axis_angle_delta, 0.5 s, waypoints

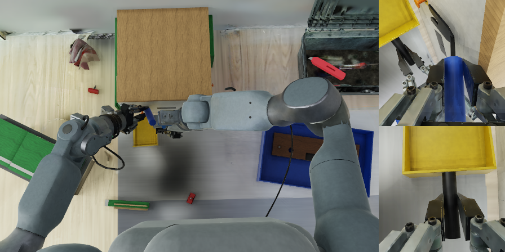R 360 105 35, 1 36 -93, 100 1 2, 16. L 402 159 157, 39 -52 -76, 82 -17 54, 20. Camera 133 31 1330, 18 -1 -98, -3 -100 0

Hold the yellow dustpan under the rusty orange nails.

right position: 1.3 -0.1 -0.5; rotation: 0.07 0.42 0.90 1.4; gripper: 0.0
left position: 0.0 0.0 0.0; rotation: 0.59 0.81 0.01 0.1; gripper: 0.0
